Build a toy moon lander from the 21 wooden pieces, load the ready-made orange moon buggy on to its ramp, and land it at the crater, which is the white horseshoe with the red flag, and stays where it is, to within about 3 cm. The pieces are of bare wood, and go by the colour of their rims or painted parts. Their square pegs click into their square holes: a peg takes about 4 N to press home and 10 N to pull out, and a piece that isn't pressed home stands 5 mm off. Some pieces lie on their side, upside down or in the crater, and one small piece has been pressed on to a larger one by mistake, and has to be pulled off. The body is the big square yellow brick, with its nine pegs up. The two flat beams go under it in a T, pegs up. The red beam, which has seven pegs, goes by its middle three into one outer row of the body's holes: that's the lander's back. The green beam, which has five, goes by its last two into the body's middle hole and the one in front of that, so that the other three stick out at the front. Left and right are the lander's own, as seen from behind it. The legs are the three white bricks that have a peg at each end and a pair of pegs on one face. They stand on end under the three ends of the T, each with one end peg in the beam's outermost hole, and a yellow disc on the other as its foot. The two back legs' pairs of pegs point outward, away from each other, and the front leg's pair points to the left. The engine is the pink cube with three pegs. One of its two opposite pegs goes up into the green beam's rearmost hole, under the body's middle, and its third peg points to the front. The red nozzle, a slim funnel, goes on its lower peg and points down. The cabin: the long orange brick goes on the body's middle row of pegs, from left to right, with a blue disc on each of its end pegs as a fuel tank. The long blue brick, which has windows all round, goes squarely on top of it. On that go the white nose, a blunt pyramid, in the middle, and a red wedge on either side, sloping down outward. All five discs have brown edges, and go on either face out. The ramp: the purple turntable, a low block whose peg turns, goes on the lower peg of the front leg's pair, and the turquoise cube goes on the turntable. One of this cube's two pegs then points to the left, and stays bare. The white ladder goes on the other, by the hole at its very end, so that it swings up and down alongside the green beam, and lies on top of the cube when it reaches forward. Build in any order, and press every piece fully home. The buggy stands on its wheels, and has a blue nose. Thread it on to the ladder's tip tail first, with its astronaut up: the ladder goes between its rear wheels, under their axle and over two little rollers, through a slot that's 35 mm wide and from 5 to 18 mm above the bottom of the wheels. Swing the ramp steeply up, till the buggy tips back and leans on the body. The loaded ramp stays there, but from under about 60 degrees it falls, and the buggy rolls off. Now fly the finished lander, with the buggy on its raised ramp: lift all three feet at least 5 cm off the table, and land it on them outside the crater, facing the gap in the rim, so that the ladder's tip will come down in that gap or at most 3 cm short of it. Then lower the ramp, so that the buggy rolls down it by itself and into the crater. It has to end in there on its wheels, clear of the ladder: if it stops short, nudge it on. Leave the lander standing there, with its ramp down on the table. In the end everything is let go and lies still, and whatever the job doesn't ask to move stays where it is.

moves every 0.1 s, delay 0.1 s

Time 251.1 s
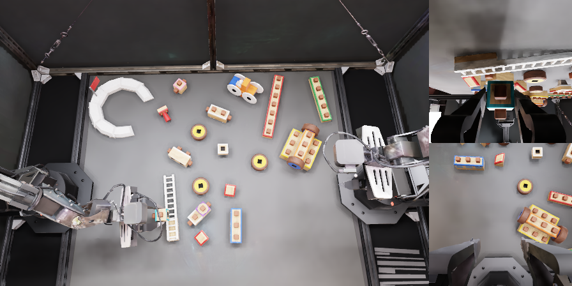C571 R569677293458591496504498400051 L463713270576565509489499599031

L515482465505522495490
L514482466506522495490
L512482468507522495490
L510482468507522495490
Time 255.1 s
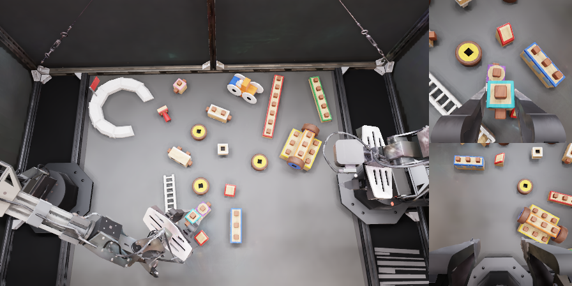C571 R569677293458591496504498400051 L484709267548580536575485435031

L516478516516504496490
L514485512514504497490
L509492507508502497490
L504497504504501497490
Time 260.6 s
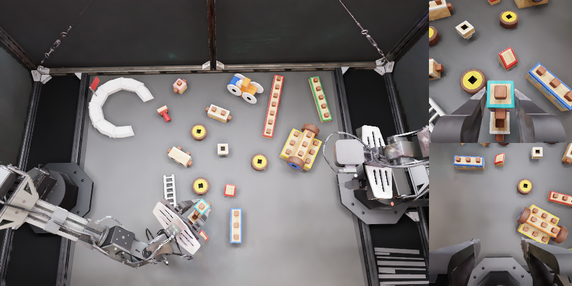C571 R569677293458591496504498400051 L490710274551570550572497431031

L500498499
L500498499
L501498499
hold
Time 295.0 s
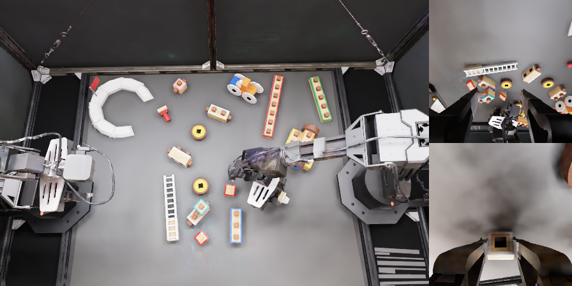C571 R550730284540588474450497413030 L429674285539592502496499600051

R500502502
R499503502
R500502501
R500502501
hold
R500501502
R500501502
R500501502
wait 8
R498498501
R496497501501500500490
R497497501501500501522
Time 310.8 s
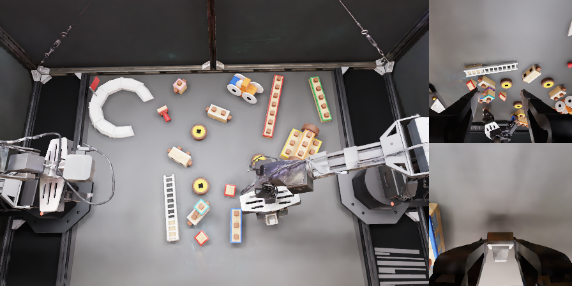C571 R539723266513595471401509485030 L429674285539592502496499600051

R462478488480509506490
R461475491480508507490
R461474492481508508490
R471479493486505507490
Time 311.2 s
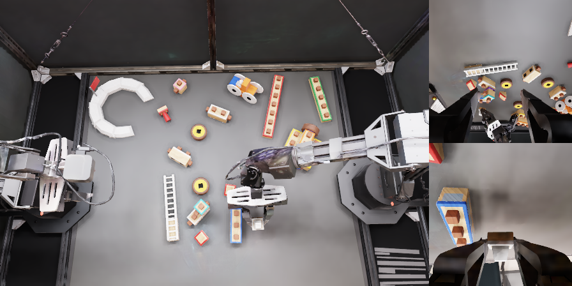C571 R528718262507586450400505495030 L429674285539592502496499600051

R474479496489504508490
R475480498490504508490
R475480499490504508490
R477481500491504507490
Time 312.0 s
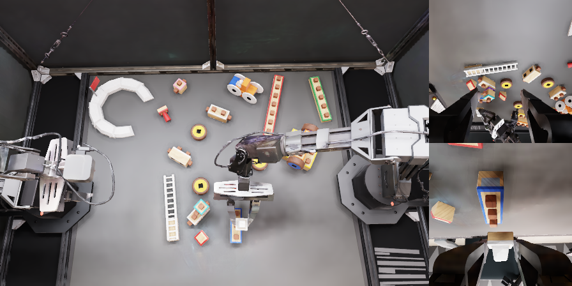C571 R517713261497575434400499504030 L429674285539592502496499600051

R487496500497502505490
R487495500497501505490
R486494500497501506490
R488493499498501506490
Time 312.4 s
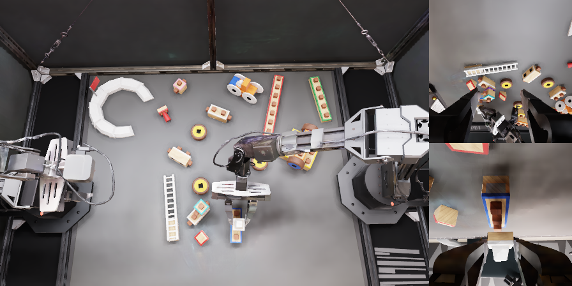C571 R515715261495573432400498505030 L429674285539592502496499600051

R490491499499501506490
R492490499499500505490
R493489499499500505490
R494490498499500504490
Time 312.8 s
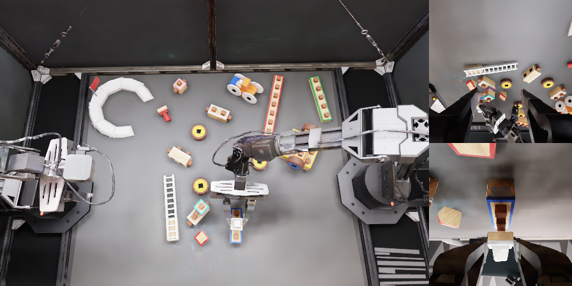C571 R514716261494572431400497506030 L429674285539592502496499600051

R494490498499500504490
R494490499499500504490
R494490499499500504490
R494489498500499504490
R494489498500499504490
R494489499499500504490
R493489499499500504490
R494490498499500504490
R493490498499500504490
R494489498499500504490
R494491497499499503490
R495493497499499503490
R495495496499498503490
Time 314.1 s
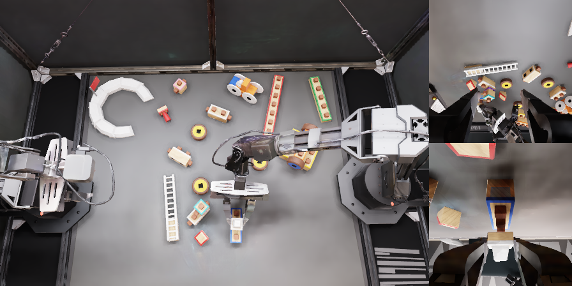C571 R514716261494572431400498506030 L429674285539592502496499600051

R496495494499498503490
R495493494498498503490
R494491495499498504490
R494490496499499504490
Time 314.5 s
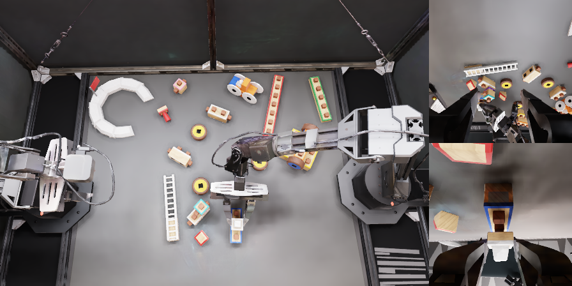C571 R515718261496572431400499505030 L429674285539592502496499600051

R493489497499499505490
R493489496499499505490
R493490497499499504490
R494490496499499504490
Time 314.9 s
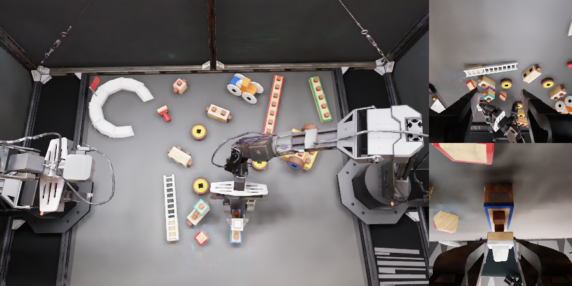C571 R515718261496572430400499505030 L429674285539592502496499600051

R494489497499499504490
R494489497499500504490
R493488497500499505490
R493489497500499505490
R494489497499500504490
R494490497499500504490
R493489498500500505490
R494490497500499504490
R494488496499499504490
R494488496499499504490
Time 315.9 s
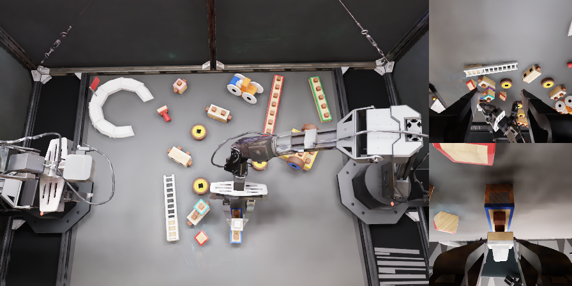C571 R515718261496572430400499505030 L429674285539592502496499600051

R494488496499499504490
R493489497499500505490
R494489496499499505490
R494490497499500504490
R494489497500499504490
R494490496499500504490
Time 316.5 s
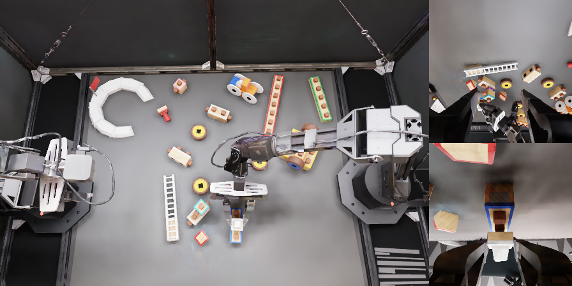C571 R515718261496572430400499504030 L429674285539592502496499600051

R496492497499500503490
R498493496499500503490
R498493496499500503490
R498496496499500503490
R496497496499500503490
R496498496499499503490
R496498497499499503490
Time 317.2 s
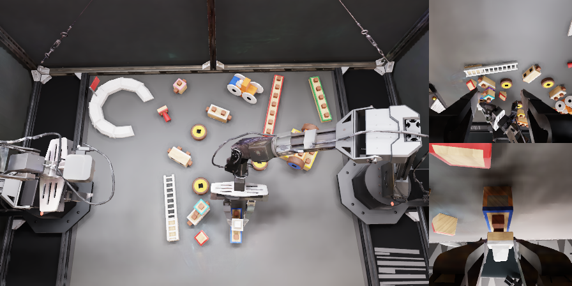C571 R515719260496571430400499505030 L429674285539592502496499600051

R496497497500499504490
R497497498500499503490
R497496497500499503490
R497496497500499503490
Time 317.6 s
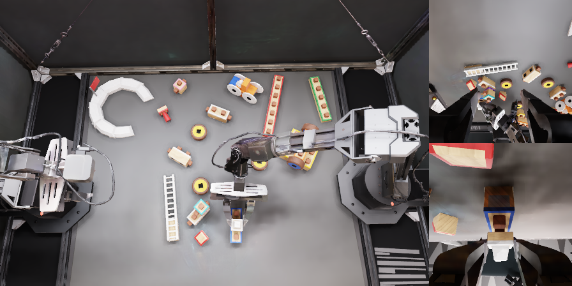C571 R515720260496571430400499505030 L429674285539592502496499600051

R497494496500499503490
R498494495500499503490
R497492497500500503490
R498493496500499503490
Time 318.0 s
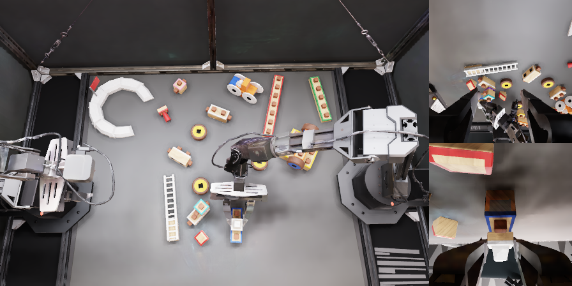C571 R515720261496572430400499505030 L429674285539592502496499600051

R497492496499499503490
R497492496499499503490
R497492496499499503490
R497492496500499504490
R497492495499499503490
R497491496499499503490
R497493495499499503490
R497495496
R497496495
R498497495
R499498497501499502490
R500500498502498502490
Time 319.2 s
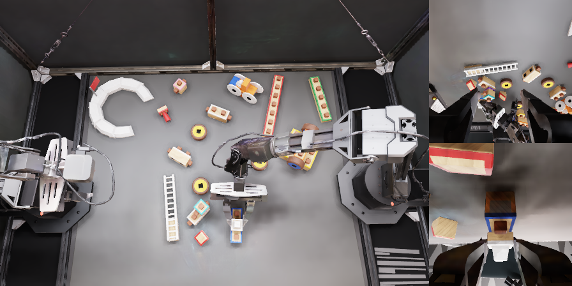C571 R515721261496571430400499505030 L429674285539592502496499600051

R500501500502498502490
R501502501503498502490
R503504502503498501490
R502502501503498501490
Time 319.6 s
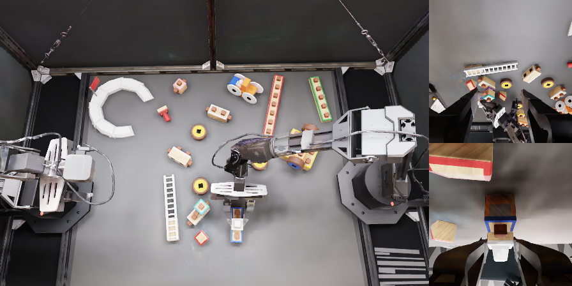C571 R515722261496572431400499505030 L429674285539592502496499600051

R502501500503498502490
R502501500502498502490
R502501501502498502490
R501501501502498502490
R502501501502498502490
R502501501502498502490
R502501500502498502490
R502501500502498502490
R501501500502498502490
R502501500502498501490
R501500501502498502490
R502501500502498501490
R501502500502498501490
R502501501502498501490
R501500501502498502490
R502502501502498501490
R502501501502498501490
R502502500502498501490
R502502501502498501490
R501500501502498502490
R502501501502498502490
R502501500502498501522
R502501501502498501522
R502501500502498501518
R498495498
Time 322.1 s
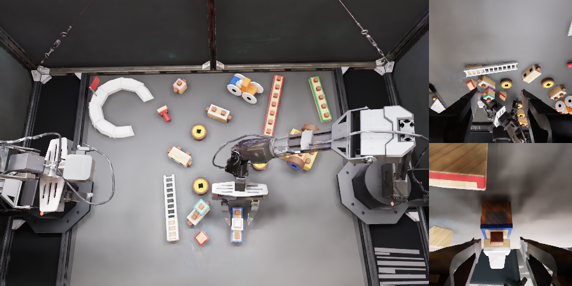C571 R516724262498574433400500503049 L429674285539592502496499600051

R497494498
R497493497500500503500
R496492497499500503500
R497492497499500503500
R497492497499499503500
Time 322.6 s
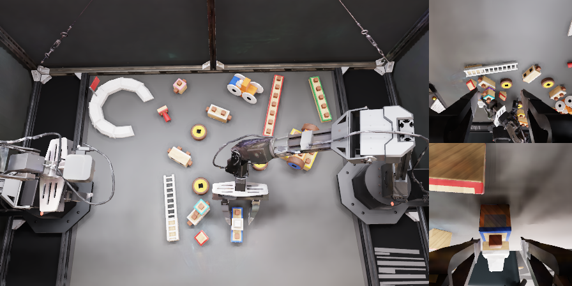C571 R517725262498574433400500503050 L429674285539592502496499600051

R492478501498500505500
R487464506497501507500
R486459518500502507505
R486461529503504507505
R488471538507505505500
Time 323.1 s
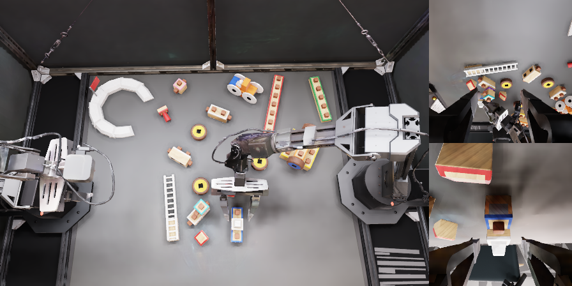C571 R515719266497574433400500504053 L429674285539592502496499600051

R489477541510505505500
R489481531508504505500
R489484529508504505500
R489486529509504505500
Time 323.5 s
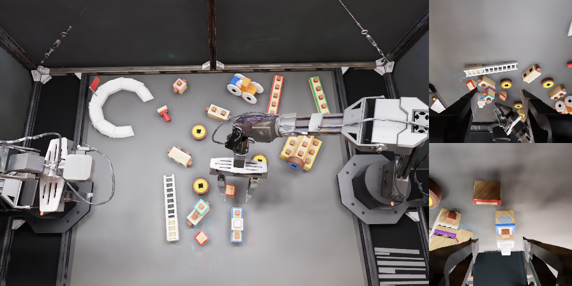C571 R514717279494580440400499510055 L429674285539592502496499600051

R489485527509504505500
R488485525508504505500
R490485516505503505500
R491489509504502505500
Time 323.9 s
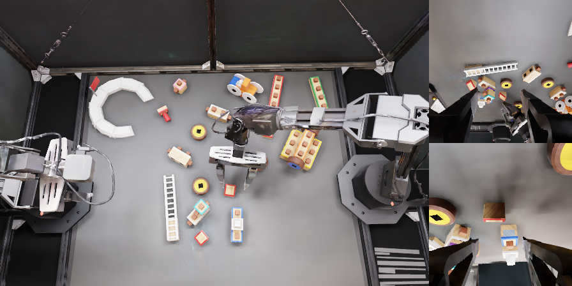C571 R512718287492585448401499514055 L429674285539592502496499600051

R492492505503501505500
R492494504503501505500
R494496503502501503500
R495497501
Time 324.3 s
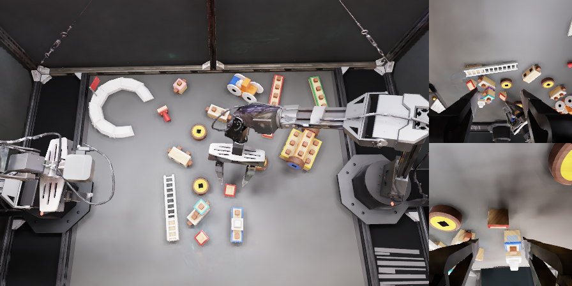C571 R511719290490586451401497515055 L429674285539592502496499600051

R496499502501501502500
R496500502
R496499501
R496496501
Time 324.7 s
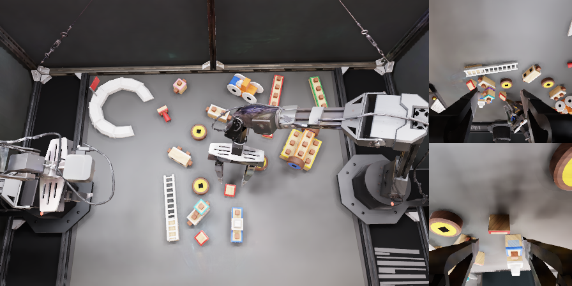C571 R511721290490587452401497516055 L429674285539592502496499600051

R495493500
R495492500501501503500
R495492500
R495491499501500503500
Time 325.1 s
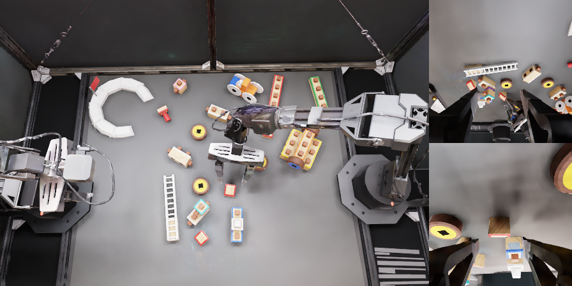C571 R511722291490587452401498516055 L429674285539592502496499600051

R496491498
R496491497500500503500
R495490498500500503500
R495490498500500503500
R494490498500500504500
R495490499500500504500
R495490498500500503500
R495490498500500503500
R494496492500499504500
R491499489499499504500
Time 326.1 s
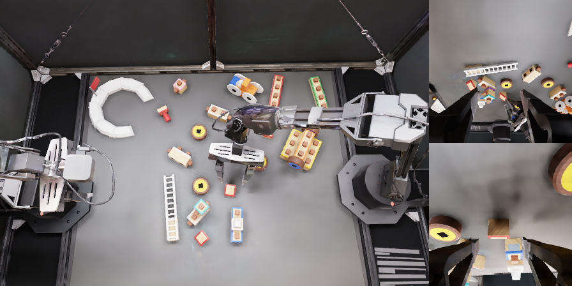C571 R511722291490587453401498517055 L429674285539592502496499600051

R493500488499498503500
R493500486499498503500
R494501487500498504500
R492500488500498505500
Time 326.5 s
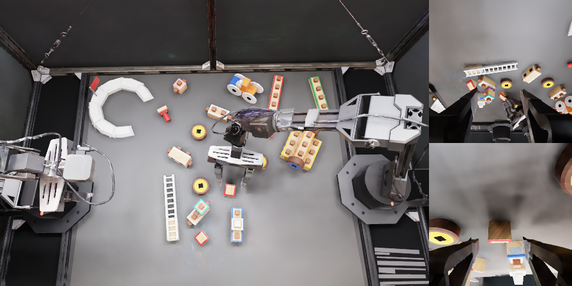C571 R511725289490587452402498518055 L429674285539592502496499600051

R494498490500498504500
R494497490500498503500
R493497491500498503500
R494499489500498503500
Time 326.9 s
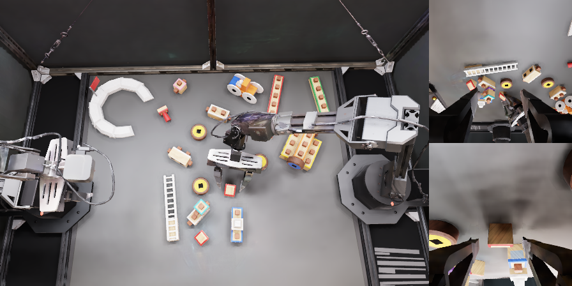C571 R510727288490587452401498517055 L429674285539592502496499600051

R494499489500498504500
R494497491500498504500
R494495492499499503500
R495493492499499503500
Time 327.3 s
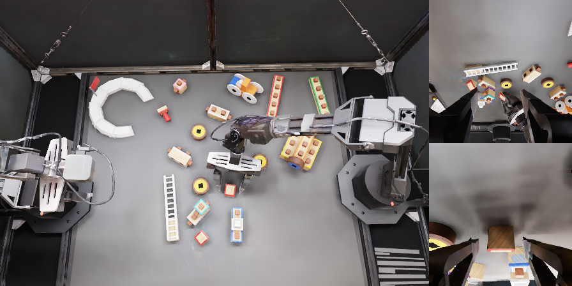C571 R510729286490587452401497517055 L429674285539592502496499600051

R496492493499498503500
R495492494500498503500
R496491495500498503500
R495492494500498503500
R495491494500498504500
R495492494500498503500
R495492494500499503500
R495491494500498504500
R495491494500498504500
R494491493500498504500
R495491494500499503500
R495491493500498503460
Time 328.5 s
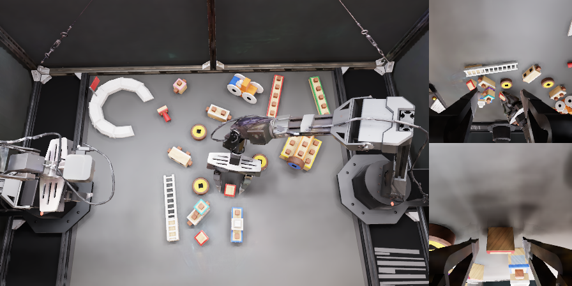C571 R510730286490587452401498517055 L429674285539592502496499600051

R495490494500498503460
R495491494500498503460
R494491494500498504470
R493490494500499504470
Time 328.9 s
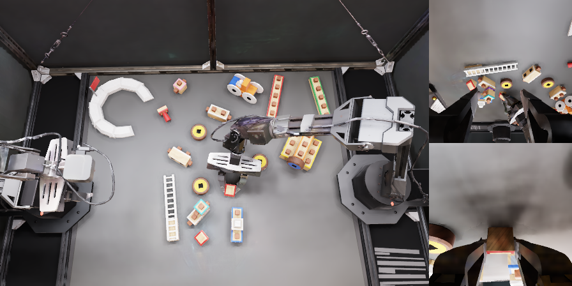C571 R510730286490587452401498517030 L429674285539592502496499600051

R494491494500499504470
R494491494500499504490
R495490493499498503490
R495491494500498503490
R494490495500498504490
R494491495500499503490
R494491494500499504490
R495491494500498503490
R495490494500498503490
R495491494500498504490
R494491495500499504490
R494491494500499503490
R494491495500498503490
R494490494500498504490
R494491494500498503490
R494492495500499503490
R494489494500499504490
R494491494500498503490
R493490494500498504490
R494491495500499504490
R494490494500499504490
R493489495500499504490
R494491496500499503490
R495491495500499503490
R494490495500498504490
R494490495500499504490
R491477493501498505490
R489464492501498506490
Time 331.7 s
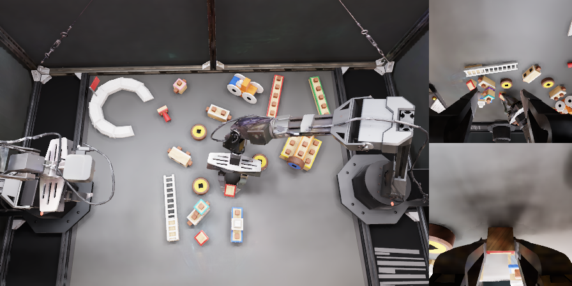C571 R510730286490587452401498517030 L429674285539592502496499600051

R487450482502497509490
R486445474502496511490
R490445463502494511490
R495449458501494509490
